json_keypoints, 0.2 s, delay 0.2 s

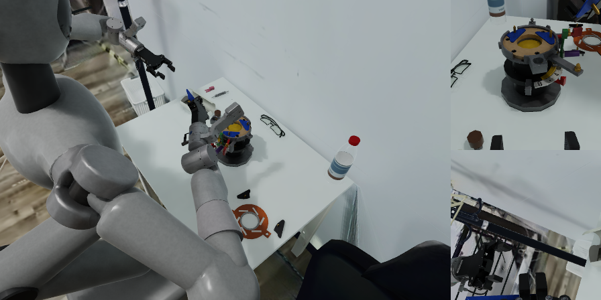R 393 35 266, 58 82 -5, 38 -32 -87, 5. L 402 262 249, 28 -91 -31, -96 -29 0, 50. Camera 21 -565 878, 39 49 -78, 78 -63 0
{"right": {"points": [323.7, -62.8, 272.7, 388.0, 39.1, 277.0, 397.3, 31.1, 255.5]}, "left": {"points": [368.6, 371.3, 285.9, 368.8, 252.0, 248.4, 435.7, 272.6, 248.7]}}

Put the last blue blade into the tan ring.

{"right": {"points": [293.3, -84.2, 250.2, 369.6, 5.7, 274.5, 375.5, 3.6, 255.5]}, "left": {"points": [368.5, 371.3, 285.7, 368.7, 252.1, 248.2, 435.7, 272.6, 248.6]}}
